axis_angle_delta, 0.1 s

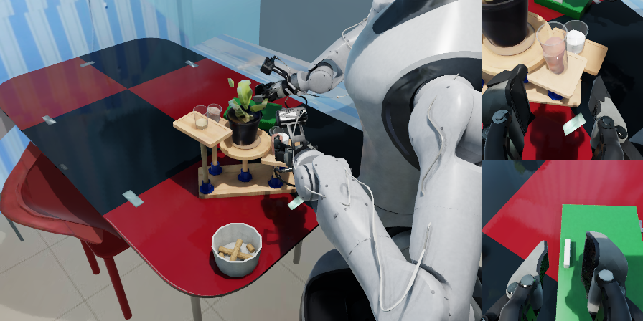R 340 -473 129, 89 -17 -42, -18 -98 1, 31. L 239 -51 232, 23 -92 -33, -96 -26 6, 55. Camera 308 780 851, 5 -77 -63, -100 -7 0

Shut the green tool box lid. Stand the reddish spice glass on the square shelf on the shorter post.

done
